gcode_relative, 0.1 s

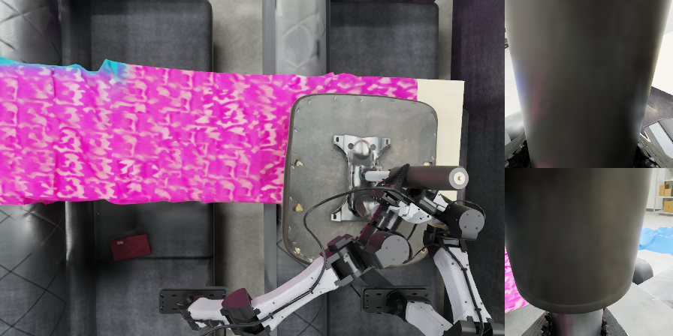R 393 -192 252, 50 86 1, 86 -50 -11, 27. L 403 -205 349, 83 -55 -11, -56 -83 -9, 49. Camera 450 178 1211, -4 -4 -100, 1 -100 4

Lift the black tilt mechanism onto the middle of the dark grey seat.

T1 G91 G1 X0.0 Y0.0 Z0.5 A0.0 B0.0 C0.0 S0.0
T2 G91 G1 X0.3 Y0.4 Z0.4 A0.0 B0.0 C0.0 S6.5
